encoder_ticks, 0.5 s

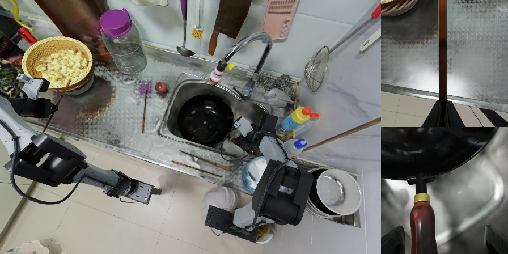R joints -2 106 58 -22 -18 -60, 383 -195 9, 34 29 -90, 85 -51 16, 69. L joints 70 100 103 -80 23 56, 187 545 229, 44 7 -89, 18 -98 1, 6. Camera 48 -38 819, 35 11 -93, 30 -95 0
2021,3252,2710,1793,1848,1364,69,2841,3184,3224,1140,2309,2687,6

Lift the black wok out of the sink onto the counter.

2023,3260,2711,1792,1828,1360,69,2845,3204,3255,1131,2342,2717,0
